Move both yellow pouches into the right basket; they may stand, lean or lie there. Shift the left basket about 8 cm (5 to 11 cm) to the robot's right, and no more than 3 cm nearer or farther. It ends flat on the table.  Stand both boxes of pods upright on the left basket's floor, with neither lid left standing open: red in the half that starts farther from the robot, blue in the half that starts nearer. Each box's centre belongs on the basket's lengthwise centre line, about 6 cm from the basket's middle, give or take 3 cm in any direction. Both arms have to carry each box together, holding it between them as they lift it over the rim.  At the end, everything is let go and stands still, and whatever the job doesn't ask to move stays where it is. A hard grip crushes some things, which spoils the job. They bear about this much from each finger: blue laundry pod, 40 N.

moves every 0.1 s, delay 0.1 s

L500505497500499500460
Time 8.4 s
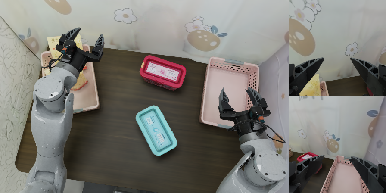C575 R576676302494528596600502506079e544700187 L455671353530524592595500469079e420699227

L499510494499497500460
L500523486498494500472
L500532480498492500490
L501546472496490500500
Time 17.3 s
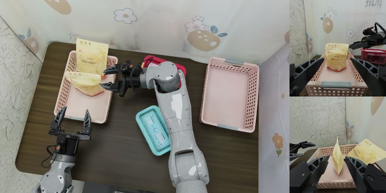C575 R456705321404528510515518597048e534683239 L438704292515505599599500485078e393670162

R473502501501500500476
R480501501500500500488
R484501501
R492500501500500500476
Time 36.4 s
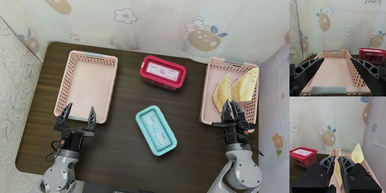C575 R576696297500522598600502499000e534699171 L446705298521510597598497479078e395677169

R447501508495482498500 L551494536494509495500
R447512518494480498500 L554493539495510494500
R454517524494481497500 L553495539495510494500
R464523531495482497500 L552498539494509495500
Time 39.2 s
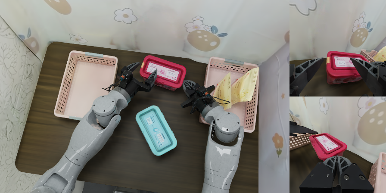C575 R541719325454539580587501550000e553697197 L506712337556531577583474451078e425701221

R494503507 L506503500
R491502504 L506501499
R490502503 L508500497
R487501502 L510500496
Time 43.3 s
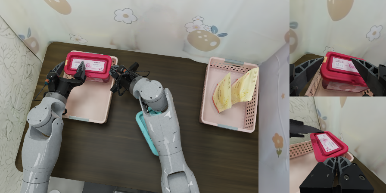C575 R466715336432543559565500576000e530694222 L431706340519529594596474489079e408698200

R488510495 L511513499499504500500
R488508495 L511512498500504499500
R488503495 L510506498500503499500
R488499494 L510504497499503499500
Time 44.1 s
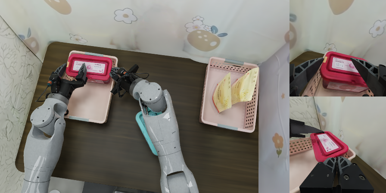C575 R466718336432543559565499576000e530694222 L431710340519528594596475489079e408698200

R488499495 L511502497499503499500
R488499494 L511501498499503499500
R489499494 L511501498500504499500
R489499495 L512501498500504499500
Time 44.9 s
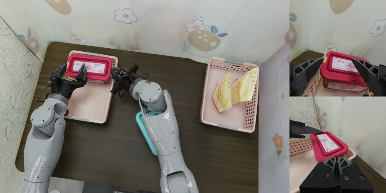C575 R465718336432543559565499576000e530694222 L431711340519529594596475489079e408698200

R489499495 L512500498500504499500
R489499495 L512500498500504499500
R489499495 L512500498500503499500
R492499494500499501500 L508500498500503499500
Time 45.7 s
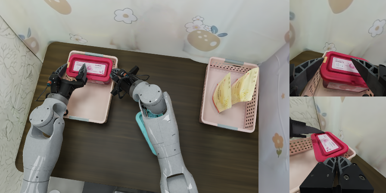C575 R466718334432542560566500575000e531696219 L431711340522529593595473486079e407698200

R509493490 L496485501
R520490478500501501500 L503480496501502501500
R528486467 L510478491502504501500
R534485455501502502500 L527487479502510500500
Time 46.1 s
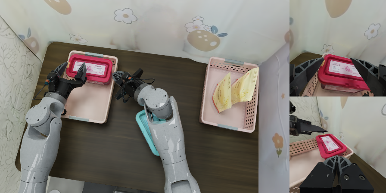C575 R473712326432541560566500575000e535698211 L434704338525528593595473483079e406697199

R536483448503503503500 L541497470502515500500
R538489443502504503500 L550503463502518500500
R539491442501503503500 L554503461503520500500
R540497441499503501500 L555504460503520500500
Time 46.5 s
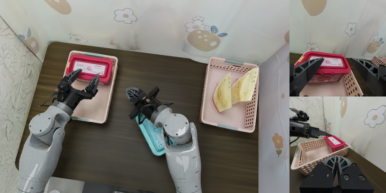C575 R488704304432535565569500572000e543699188 L454702324548524585587472459079e402694193

R541502442498504499500 L555505460502520500500
R540505441498504499500 L555506459500521501500
R540507441498504499500 L554507459499521503500
R541508441497504499500 L554509459498522504500
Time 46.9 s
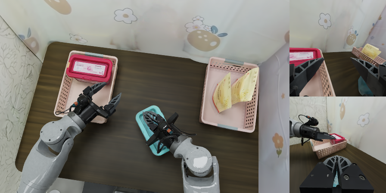C575 R507703279436535568573500569000e547689158 L480705305573524564568473432079e397692193

R541508441497504498500 L554509459498523504500
R541509442497505498500 L548508464499520504500
R539510444496505499500 L542509468499517504500
R530522454496504499500 L529507478499512503500
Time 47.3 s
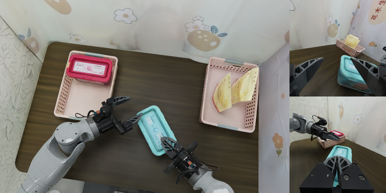C575 R521704259439536571576499565000e544676139 L498708292586528543550473418079e395692198

R521533464497503499500 L517505487499508502500
R512530476497503500500 L506504495500504502500
R507523485497502500500 L500503499
R503511493 L497504500
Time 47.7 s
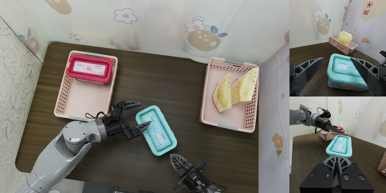C575 R526714249442539572577499563000e539668131 L503708288588529537545473415079e396693202

R500505496 L497504500
R499502498 L497503500
R500502498 L498502500
R500502499
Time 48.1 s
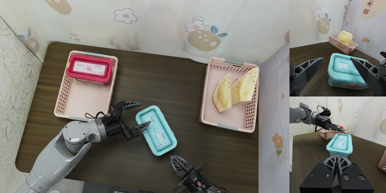C575 R527715248442539571577500563000e539668131 L503709288588530537545474415079e395693202

R500502499
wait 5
R498502503 L502501499
R496504507 L504502498
R492505512 L509505496
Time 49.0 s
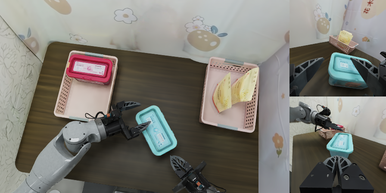C575 R526717249442540571578501563000e539669132 L503710288588531537545474414079e395693202

R490507513 L512507495
R491505512 L511504495
R493503510 L509501497
R494500509 L507499496
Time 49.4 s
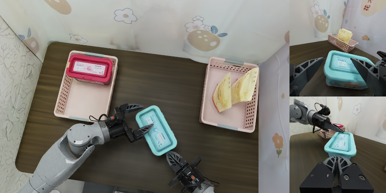C575 R522720253442540571578501563000e539672134 L506713286588531537545475414079e396693201

R495499509 L507498494
R496498509 L507497492
R497498509 L508497491
R498494507 L509493490
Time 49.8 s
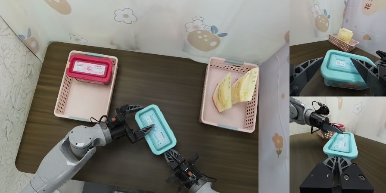C575 R521720255442540571578501563000e539674135 L506713286586532540548477415079e397693200

R498490505 L509490489498502497500
R498485504 L509486489498502497500
R497481504503499501500 L509485489498502497500
R497484504503499501500 L509489489498503497500
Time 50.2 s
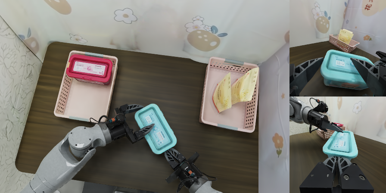C575 R521718256442541571578502563000e540674136 L506710286586532540548477415079e397693200

R497489504 L509494489497503497500
R497491504 L509496489497503498500
R497491504 L509495490498503497500
R497491504 L509495490498503497500
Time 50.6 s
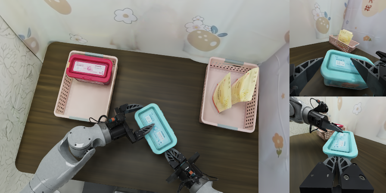C575 R521718256442541571578501563000e540674136 L506709286586532540548477415079e397693200

R497492504 L509496489498503497500
R497492504 L509496489498503497500
R497492504 L509496489498503497500
R497492504 L509497489498503498500
R497492504 L509497489497503498500
R496487507503500501500 L508492491498502497500
R495482510504499502500 L507486493499501495500
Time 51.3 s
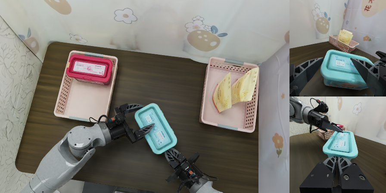C575 R521717256442541571578502563000e540675136 L506708287586531541548477415079e397693200

R493470517506499503500 L502474499500500493500
R491460522508499504500 L499466504500499492500
R486449530510498506500 L492456510501497491500
R482444534511497507500 L487451514502496489500
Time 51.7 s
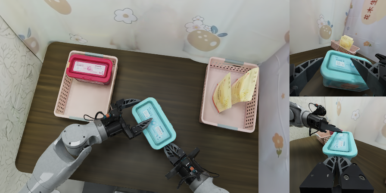C575 R519706263440534572578503563000e542679141 L501697292585524546551476418079e397693198

R470452538509495504500 L473460515502490491500
R462463539506493502500 L461471514501484494500
R454474538504491500500 L453485510500482495500
R450484536503491499500 L450494507500483496500
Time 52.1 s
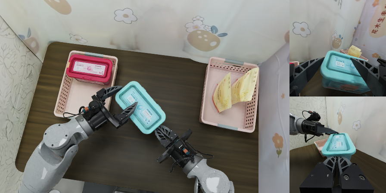C575 R507695278435530570574502568000e546689156 L483685302573515567568476431079e398691190

R446488533502491500500 L448500505498483497500
R445488532502491500500 L449499504498482497500
R442488530502493500500 L449499503499483497500
R440488528502495501500 L450499503500484497500
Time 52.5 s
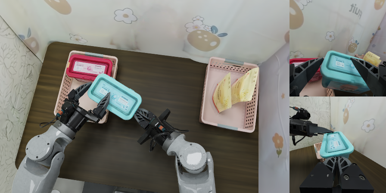C575 R488696292431533564568501573000e545698177 L457685307551514585585476454079e401687176

R437488524502495502500 L449500502499484497500
R435488522502495502500 L450500501499484497500
R442496518502495502500 L459506500499486497500
R449504514501495501500 L468514499498488498500
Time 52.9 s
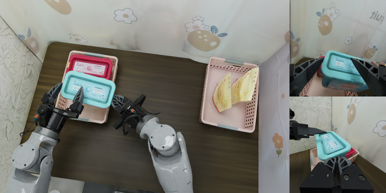C575 R467696303430533563567500574000e537701192 L433686309527514595594475477079e406684169

R465521505498496498500 L486531499493495499500
R478532498496496497500 L500543500490500500500
R485532495496496497500 L508541500490502499500e504506506
R489527496498497497500 L512534499492503499500
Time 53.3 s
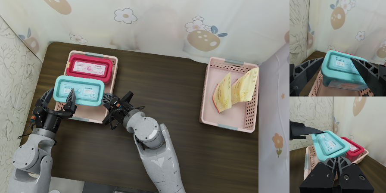C575 R460710305431542560566500575000e533701196 L426701310519525595596476487079e408684168

R490517497 L513523499496503498500
R490512496 L513518499498503497500
R490507495500497502500 L513513499499503497500
R491506495500497502500 L514511498499503497500
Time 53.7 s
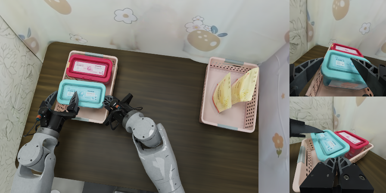C575 R460719305432544559565499576000e533701196 L426710310518529594596476489079e409685169

R491500496500498502500 L514504499500503498500
R491497495 L514500499500503497500
R491497495 L514499499500503497500
R491497495500498502500 L514499498500503497500
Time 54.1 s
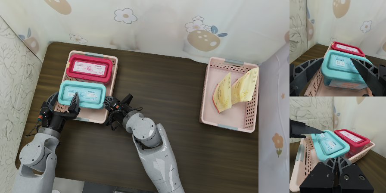C575 R460719305432543559565499576000e533701195 L425711310518529594597476489079e409685169

R491497495500498502500 L514499498500503497500
R491497495500497502500 L514499498500503497500
R491496495500497502500 L514499498500503497500
R491497495 L514500498500504497500
R495497494 L510500499500504497500
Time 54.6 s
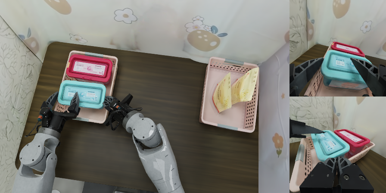C575 R460719305432543559565499576000e534701195 L425711310518529594597476489079e409685169

R499496494 L506500499499503497500
R502496494 L503498500499503498500
R504495496 L499495501
R509492494 L498491502
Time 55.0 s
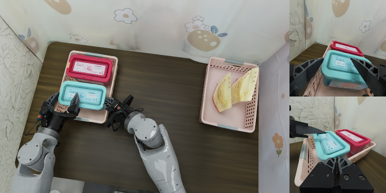C575 R461718303430542557563501578000e536701193 L426711310522530593595474486079e408685169

R514491492 L499488502
R526483483502503502540 L498477496503500501500
R535475476504506503540 L496469492506500502500
R540472473505508505540 L495473481510501504500
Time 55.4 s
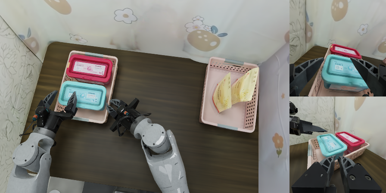C575 R472709296431537562567500574039e539700183 L425701308522524595596478483079e407681165

R540470473506509507540 L494479472513502506500
R531479480504507505534 L495491475508501505500
R520489487502505503518 L496496484504500503500
R510494495501503501505 L498497493
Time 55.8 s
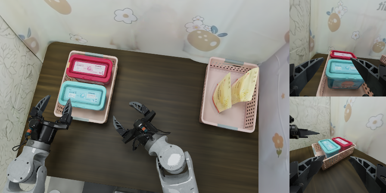C575 R482702289435529570573501568078e542697170 L423696300524514596597486478079e407675158

R503498498 L498500497
hold
hold
hold
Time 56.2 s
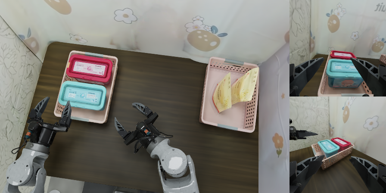C575 R483701289435529570574501567079e542697168 L423696299524514596597487478079e408674157

hold
hold
hold
hold
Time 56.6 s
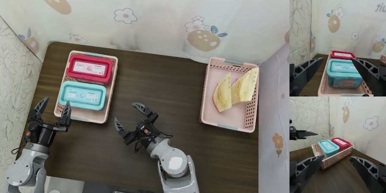C575 R483701288435529570574501567079e542696168 L423696299523514596597486479079e408674157

hold
hold
hold
hold
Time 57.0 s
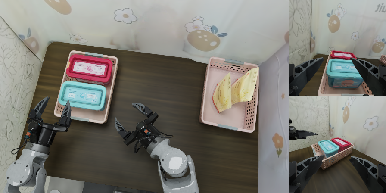C575 R483701288435529570574501567079e542696168 L423696299523514596597486479079e408674157

hold
hold
hold
hold
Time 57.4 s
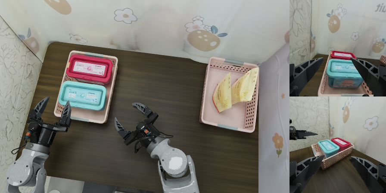C575 R483701289435529571574501567079e542696168 L423696299523514596597486479079e408674157

hold
hold
hold
hold
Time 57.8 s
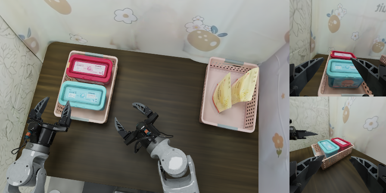C575 R483701289435529571574501567079e542696168 L423696299523514596597486479079e408674157

done
